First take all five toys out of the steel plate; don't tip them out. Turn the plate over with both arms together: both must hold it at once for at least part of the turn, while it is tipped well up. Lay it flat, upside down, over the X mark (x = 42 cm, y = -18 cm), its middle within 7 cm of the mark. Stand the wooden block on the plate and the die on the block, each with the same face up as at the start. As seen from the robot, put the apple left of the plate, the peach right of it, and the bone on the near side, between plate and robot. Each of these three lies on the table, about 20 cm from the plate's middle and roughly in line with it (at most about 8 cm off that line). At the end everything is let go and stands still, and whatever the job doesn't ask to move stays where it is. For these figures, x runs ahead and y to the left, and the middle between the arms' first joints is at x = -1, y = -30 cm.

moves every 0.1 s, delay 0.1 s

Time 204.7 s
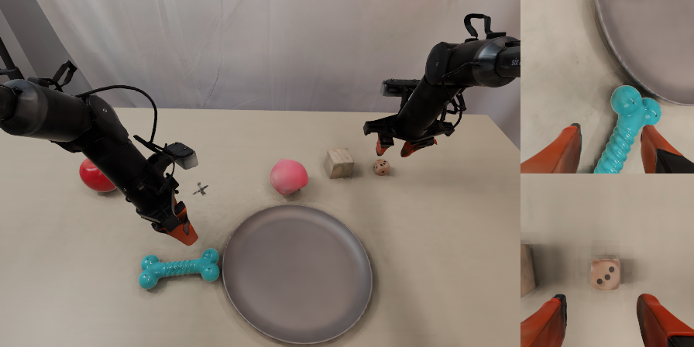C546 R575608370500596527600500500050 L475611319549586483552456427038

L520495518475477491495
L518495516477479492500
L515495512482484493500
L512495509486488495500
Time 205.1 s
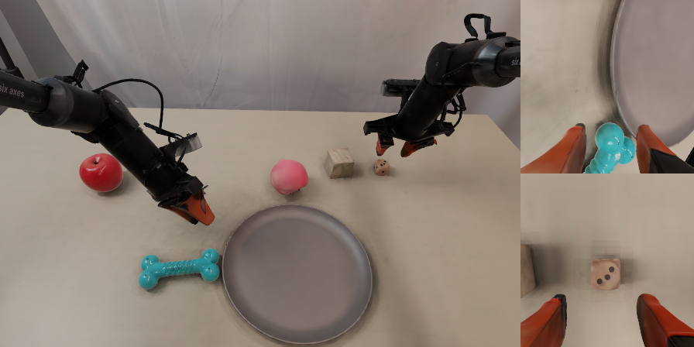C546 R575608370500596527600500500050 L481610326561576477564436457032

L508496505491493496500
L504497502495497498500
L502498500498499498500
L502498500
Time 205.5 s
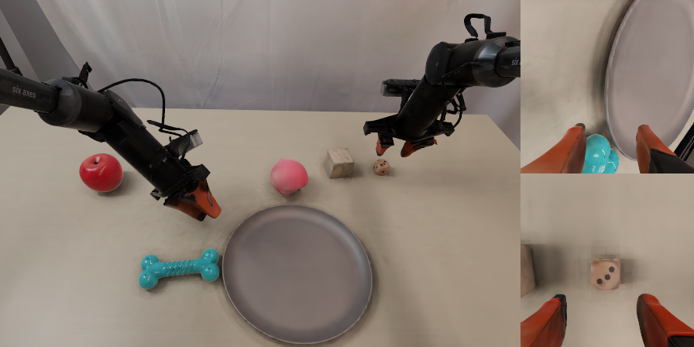C546 R575608370500596527600500500050 L483610328564572475565431469032

L502498499
L501498499
L501498499
L501498499
L501498499
L501498499
L501499499
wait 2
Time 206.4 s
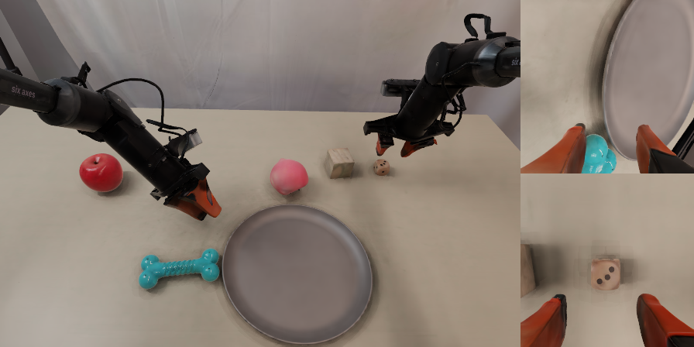C546 R575608370500596527600500500050 L483609328565571475565430469032

hold
L507507499
L513515499
L520523497
L525528495
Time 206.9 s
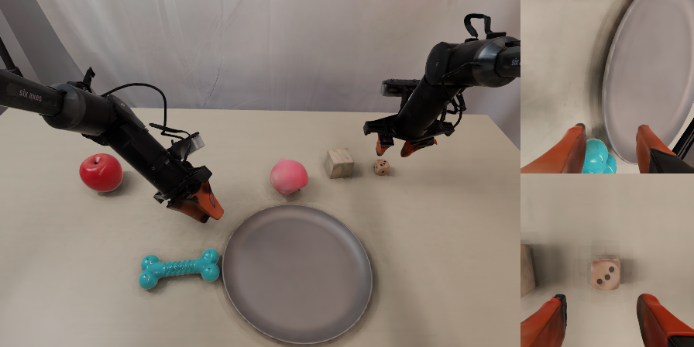C546 R575608370500596527600500500050 L485612328566571474564429470032

L523525494
L518521494
L513515496
L510512497
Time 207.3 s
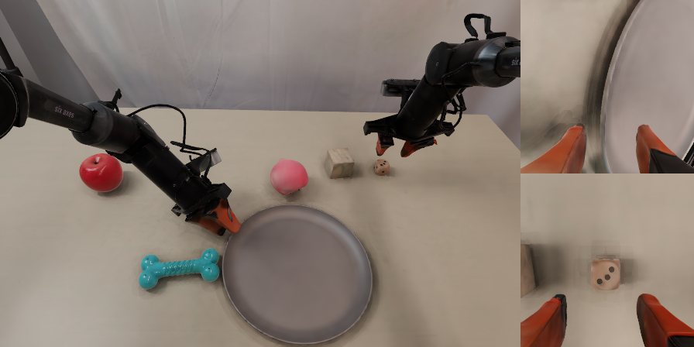C546 R575608370500596527600500500050 L492619326566570474564429470032

L506512497501500501488
L503513498500500501488
L502513498500500501485
L501512499501500501490
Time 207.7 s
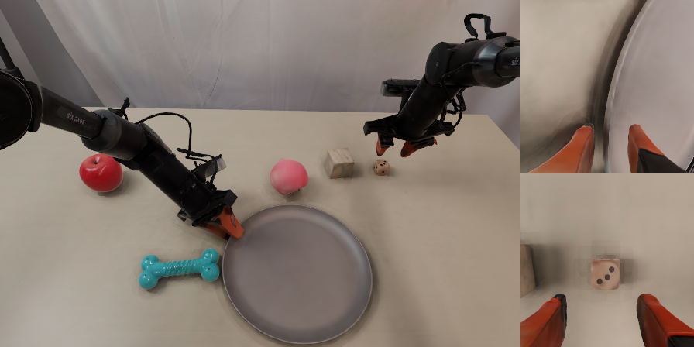C546 R575608370500596527600500500050 L493622325566570474564429470018

L501508500501500501486
L501505499501500501490
L500505499
L499506499
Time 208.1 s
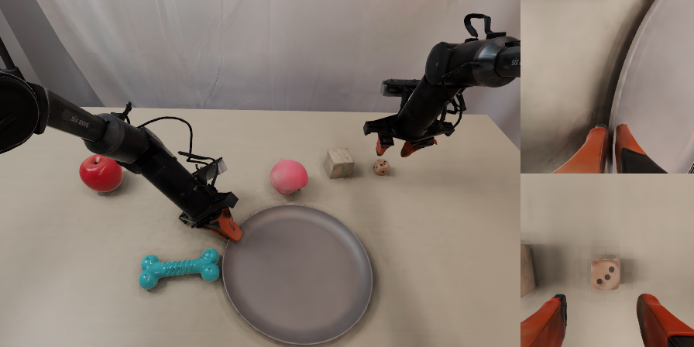C546 R575608370500596527600500500050 L494623325567569474563428471004

L499506499
L499497499503501503498
L498488499505502503498
L496474500510504506498
L495462501515507507498
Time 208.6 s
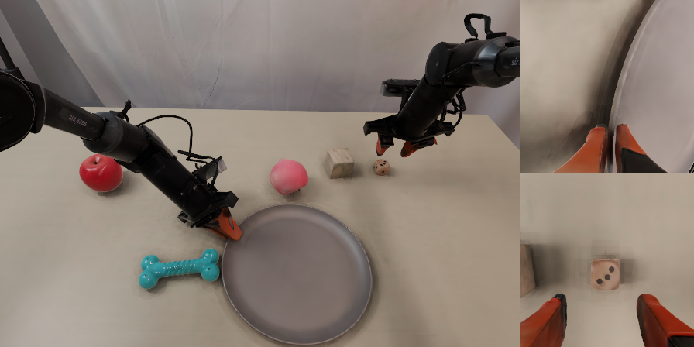C546 R575608370500596527600500500050 L493622325566571476565430470004

L494453501520509509498
L493449501523511510498
R503495505504500497500 L492447501525511511498
R506490509509499494500 L492447502526511512498
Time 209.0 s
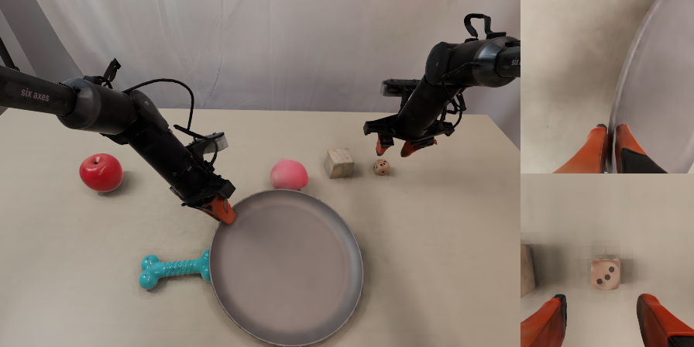C546 R575608371500596527600500500050 L491608326555582486566446448004

R508478517517498491500 L491447504527510512498
R506471522523497488500 L490447506528509511498
R499462525528494488505 L488446509528509510498
R492455526531491489505 L487445510529509510498
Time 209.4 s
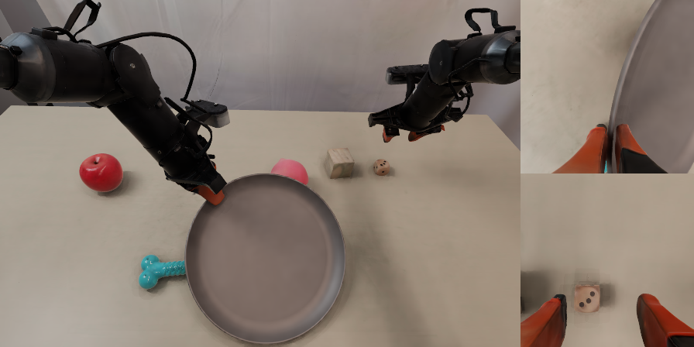C546 R579600377510589545599489501051 L486593325542591502562473427004

R479451522532487492500 L486445511529510509498
R469448518531483495500 L484445511529510509498
R457449509529479498500 L482445512530510509498
R449450502527476500500 L480445512530510509498
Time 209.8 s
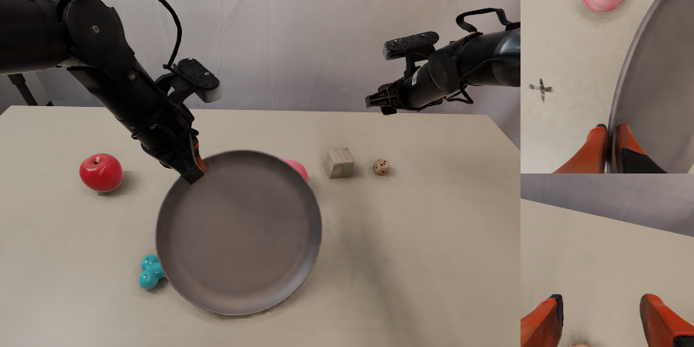C546 R573582385508566575597478509055 L480579327532592523553503415004

R440456491524473502506 L479445513530511509498
R434460483521471504506 L478445514531511509498
R431468472516469505505 L477445514531512509498
R430474464512468506500 L475445514532512509498
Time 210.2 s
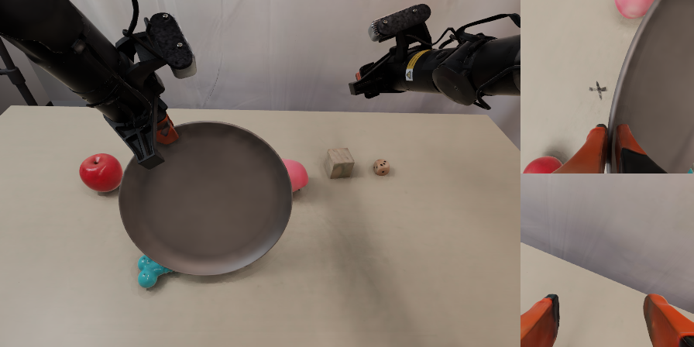C546 R555566383483543589592474530061 L472565330525586544539532414004

R432482455508468506500 L477449514530511508498
R434487449505468507500 L478452514528510507498
R439493443501469506500 L484459512523508505498
R443497438499469506500 L489464510520506503498
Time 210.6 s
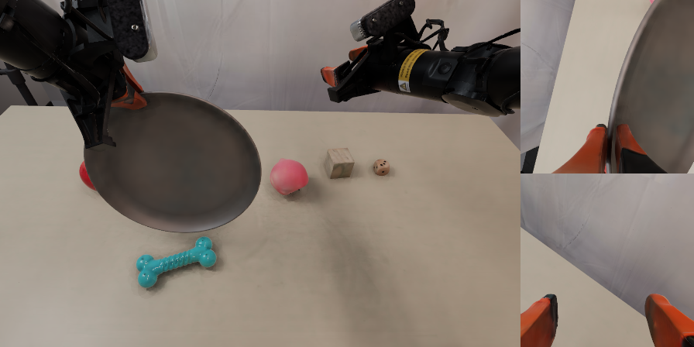C546 R533558370451531581578475557062 L464553332523576561522557421004

R449503433496469505500 L495473508515503500498
R453506429494469504500 L499478507511501498498
R461508432493472503500 L501481506509501497498
R468510436492475502500 L502481506508500497498
